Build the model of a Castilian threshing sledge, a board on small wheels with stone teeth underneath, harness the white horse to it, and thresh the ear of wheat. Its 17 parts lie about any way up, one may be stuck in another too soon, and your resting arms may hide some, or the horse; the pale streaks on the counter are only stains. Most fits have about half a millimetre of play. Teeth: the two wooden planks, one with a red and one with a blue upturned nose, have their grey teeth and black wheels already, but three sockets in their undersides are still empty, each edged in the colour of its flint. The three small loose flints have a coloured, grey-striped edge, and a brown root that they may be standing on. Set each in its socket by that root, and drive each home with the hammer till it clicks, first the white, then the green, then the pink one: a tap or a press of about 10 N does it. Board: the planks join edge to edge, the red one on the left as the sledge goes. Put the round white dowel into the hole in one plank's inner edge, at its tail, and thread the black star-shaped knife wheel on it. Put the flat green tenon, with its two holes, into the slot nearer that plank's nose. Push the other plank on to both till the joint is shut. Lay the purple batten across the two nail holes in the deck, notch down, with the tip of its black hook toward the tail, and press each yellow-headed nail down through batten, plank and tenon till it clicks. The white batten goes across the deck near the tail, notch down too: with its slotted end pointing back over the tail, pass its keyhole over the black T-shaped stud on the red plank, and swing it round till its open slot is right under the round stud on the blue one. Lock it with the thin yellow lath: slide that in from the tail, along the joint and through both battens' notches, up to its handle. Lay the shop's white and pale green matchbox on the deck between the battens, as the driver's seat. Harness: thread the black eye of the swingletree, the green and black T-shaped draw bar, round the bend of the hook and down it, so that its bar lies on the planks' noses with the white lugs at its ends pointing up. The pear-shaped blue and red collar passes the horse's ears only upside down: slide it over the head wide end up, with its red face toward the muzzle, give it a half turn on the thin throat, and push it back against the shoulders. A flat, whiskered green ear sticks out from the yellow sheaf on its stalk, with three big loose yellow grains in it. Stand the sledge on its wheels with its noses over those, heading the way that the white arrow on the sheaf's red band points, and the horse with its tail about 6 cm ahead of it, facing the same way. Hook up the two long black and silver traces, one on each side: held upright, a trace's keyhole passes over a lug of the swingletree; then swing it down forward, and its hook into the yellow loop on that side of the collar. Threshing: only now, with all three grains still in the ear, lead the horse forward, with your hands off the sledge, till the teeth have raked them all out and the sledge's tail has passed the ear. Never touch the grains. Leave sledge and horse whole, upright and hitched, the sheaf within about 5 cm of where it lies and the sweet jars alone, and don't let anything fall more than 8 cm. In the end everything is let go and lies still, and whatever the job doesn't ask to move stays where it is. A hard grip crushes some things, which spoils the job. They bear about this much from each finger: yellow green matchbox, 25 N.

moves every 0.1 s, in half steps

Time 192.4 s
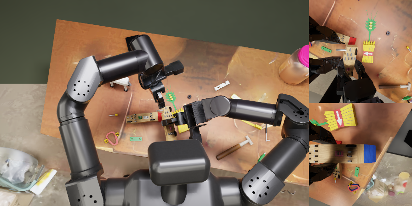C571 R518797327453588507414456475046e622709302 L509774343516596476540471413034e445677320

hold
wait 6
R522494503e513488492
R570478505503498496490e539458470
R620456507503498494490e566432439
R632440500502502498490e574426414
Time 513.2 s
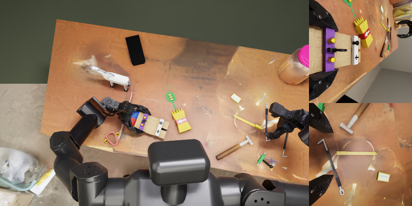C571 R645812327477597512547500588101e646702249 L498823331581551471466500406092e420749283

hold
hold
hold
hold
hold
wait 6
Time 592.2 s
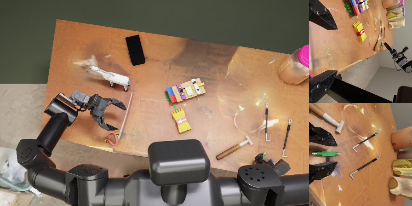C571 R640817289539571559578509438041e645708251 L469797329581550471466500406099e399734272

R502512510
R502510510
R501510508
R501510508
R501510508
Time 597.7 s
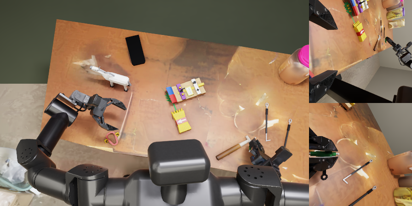C571 R624806309511567574583534456013e646695241 L469797329581550471466500406099e399734272

R479496521505494509490
R480496521505494509490
R487496516503496505490
R487496516503496505490
R481498519503494507490
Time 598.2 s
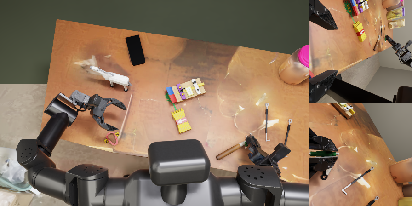C571 R619806313503565576583541461013e646695241 L469797329581550471466500406099e399734272

R480496523503494509490
R480494523505494509490
R482494524505494507490
R480498521503494507490
R485498518503496507490
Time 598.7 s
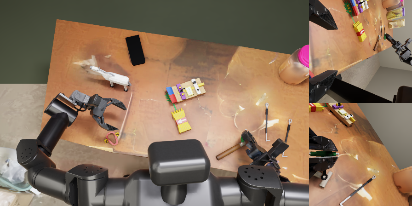C571 R614805318494562578581548467013e646695242 L469797329581550471466500406099e399734272

R485496516503496507490
R481498519503494507490
R478496523505494509490
R478496523505494509490
R480498523503494509490
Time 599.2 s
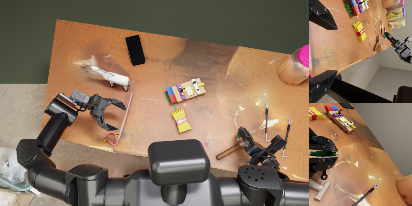C571 R610804322487560579579554472013e646696243 L469797329581550471466500406099e399734272

R480498523503494509490
R485496518503496505490
R483496518503496507490
R481498519503494509490
R480496523503492509490
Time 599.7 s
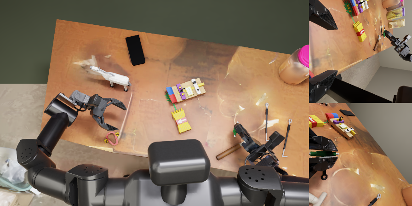C571 R605803327479557580576561477013e646697244 L469797329581550471466500406099e399734272

R480496523503494509490
R480496525503494509490
R476496523503494509490
R485496518503496505490
R483498516501494506490
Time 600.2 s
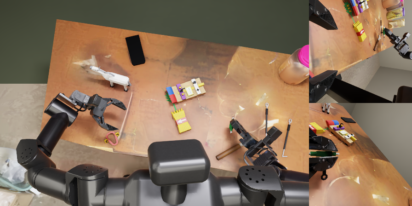C571 R600802332470553579572567483013e646699246 L469797329581550471466500406099e399734272

R481498519501494508490
R480494525503494509490
R478496523503494509490
R480496523503494509490
R478498523503494509490
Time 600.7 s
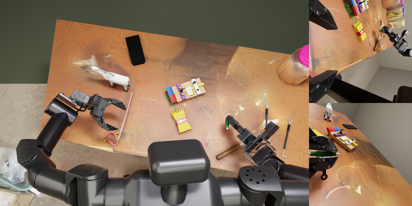C571 R595802336462550578568572487013e646700249 L469797329581550471466500406099e399734272

R485498518503496507490
R483498518501494506490
R481498519501494508490
R480494525503494509490
R478496523501494508490
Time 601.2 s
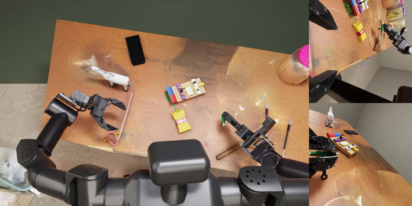C571 R590801341454545577563577492013e646702253 L469797329581550471466500406099e399734272

R478496523501494508490
R478496525503492509490
R485498518503494507490
R485496518501496506490
R481498519499496508490
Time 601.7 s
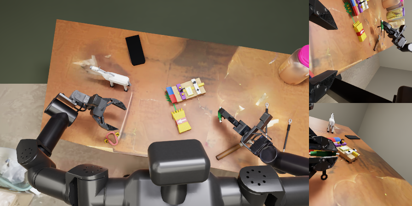C571 R585800346447541574557582495013e645705256 L469797329581550471466500406099e399734272

R478494523501494508490
R478496523503492509490
R478496523503494509490
R478498523501494508490
R483498518499496506490
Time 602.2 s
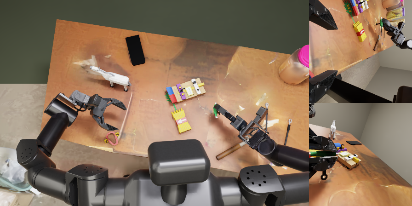C571 R580800350441537572551586499013e644707261 L469797329581550471466500406099e399734272

R485496518501496506490
R481496519501494508490
R478498523501494508490
R478496525500494510490
R478496523498492510490
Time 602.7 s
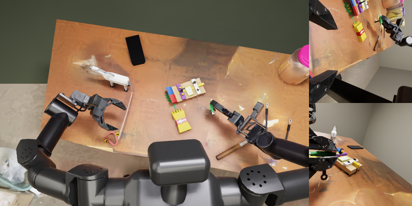C571 R574799355434532568544590501013e642710266 L469797329581550471466500406099e399734272

R480496523501492508490
R487496520501496506490
R483498518499496506490
R481496519499494508490
R478494523501494508490
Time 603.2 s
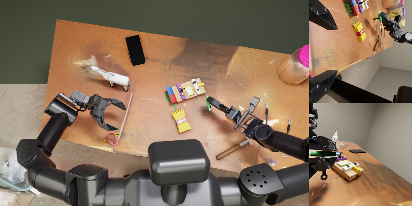C571 R570798360428527564537593503013e640712272 L469797329581550471466500406099e399734272

R478496523501494508490
R476496523499494508490
R478496523499494508490
R485496518501496506490
R485498518501496506490
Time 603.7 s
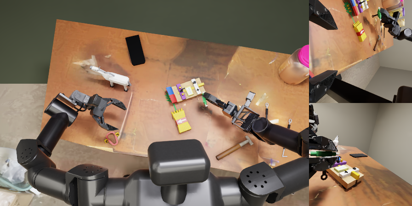C571 R565797365424522561531595504013e637715278 L469797329581550471466500406099e399734272

R481498519499494508490
R476498523498494510490
R478496525498494510490
R478498523499494508490
R478496523499494508490
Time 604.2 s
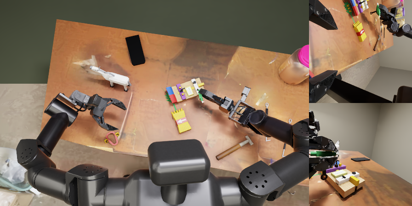C571 R560796369419517556522597504013e633718284 L469797329581550471466500406099e399734272

R483496518499496506490
R485496518499496506490
R483496520499494508490
R478496523499494508490
R478496523499494508490
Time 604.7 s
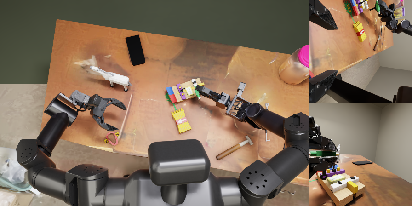C571 R555795374415512552515599503013e627721290 L469797329581550471466500406099e399734272

R479496521499494508490
R480498521499494508490
R483498520499496506490
R490500513
R491500509499498504490
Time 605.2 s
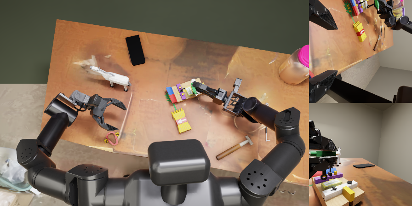C571 R552795378413507548510599503013e621724295 L469797329581550471466500406099e399734272

R488498510499496506490
R486500512497496504490
R488502510497496504490
R490500511
R491502509499498504490
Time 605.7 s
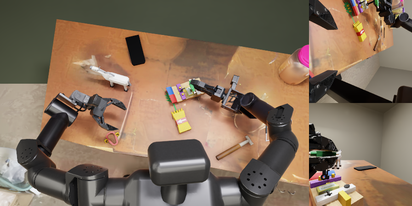C571 R549794380411504545506600502013e616726299 L469797329581550471466500406099e399734272

R491500507
R491504505498498502490
R493504505
R493502505500498502490
R491502503499498504490
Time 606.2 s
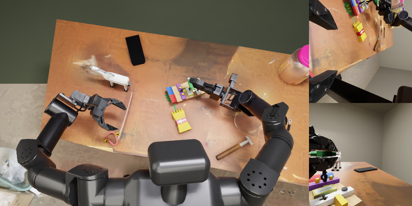C571 R547793382410502544503600501013e613728301 L469797329581550471466500406099e399734272

R491504503
R493504503498498502490
R493502503
R493504505498498502490
R493502505
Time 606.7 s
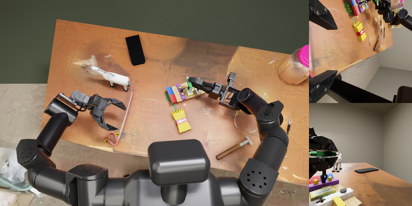C571 R546793383410501543501600500013e609729303 L469797329581550471466500406099e399734272

R493502505500498502490
R493502503
R494506501
R496506499
R498504498e489502504
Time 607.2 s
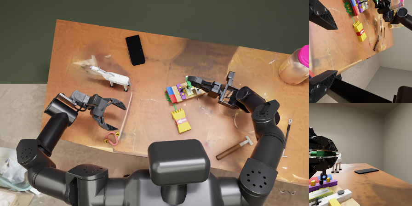C571 R545793384409500542500600500013e606730304 L469797329581550471466500406099e399734272

R496504497
hold
hold
hold
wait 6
R498498500
